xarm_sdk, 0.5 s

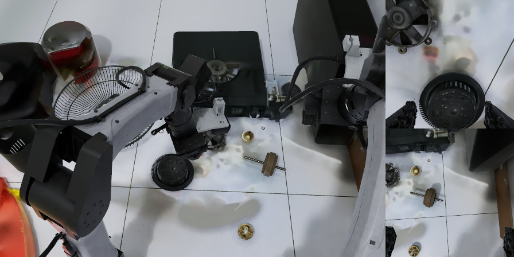R 279 -222 307, 48 0 -88, -1 -100 -1, 94. L 304 37 103, 9 -17 -98, -91 -42 -1, 59. Camera -96 -17 779, 55 7 -83, 12 -99 0
right.set_servo_cartesian([279.4, -222.0, 307.5, -179.6, -28.6, -0.5])
right.set_gripper_position(850)
left.set_servo_cartesian([303.9, 36.6, 102.7, -179.4, -10.9, -65.0])
left.set_gripper_position(531)

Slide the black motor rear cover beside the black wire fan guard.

left.set_servo_cartesian([300.1, 32.6, 83.9, -180.1, -9.6, -66.8])
left.set_gripper_position(522)
